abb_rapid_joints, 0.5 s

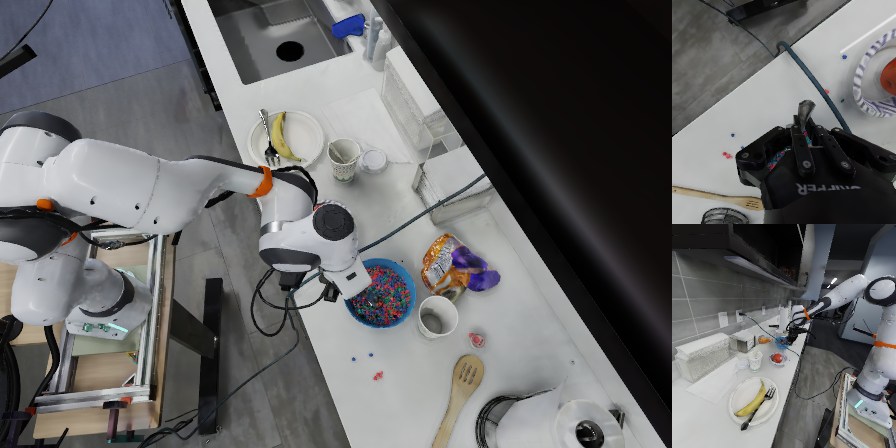R joints -2 10 -1 -122 1 133 12, 567 -35 81, 0 0 -100, 29 96 0, 15. Camera 553 -354 1067, 2 44 -90, 100 -7 -1
MoveAbsJ [-2.2,10.1,-1.4,-121.9,0.7,133.4,12.1], vmax, fine, tool0;
g_MoveTo 15.4;

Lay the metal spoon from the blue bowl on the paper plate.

MoveAbsJ [-2.0,1.5,-1.2,-121.6,0.3,124.5,12.8], vmax, fine, tool0;
g_MoveTo 0.0;
